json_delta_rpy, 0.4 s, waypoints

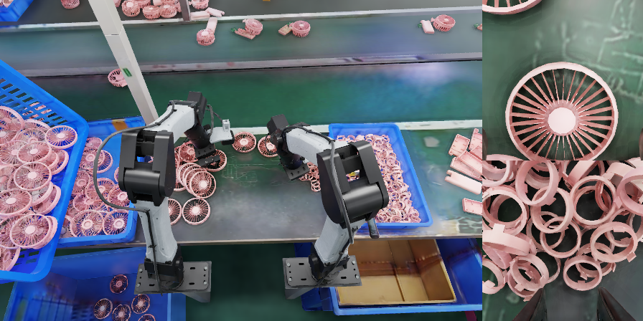R 310 -177 39, 14 -30 -94, -95 -31 -4, 33. L 383 104 46, 5 -25 -97, -97 -26 2, 98. Camera -119 3 825, 52 0 -86, -3 -100 -2

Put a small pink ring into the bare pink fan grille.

{"right": {"position": {"x": -4.1, "y": -5.1, "z": 0.3}, "rotation": {"roll": -1.4, "pitch": 0.7, "yaw": 0.0}, "grip": 0.33}, "left": {"position": {"x": 0.0, "y": 0.3, "z": -0.2}, "rotation": {"roll": 0.0, "pitch": 0.1, "yaw": 0.1}}}
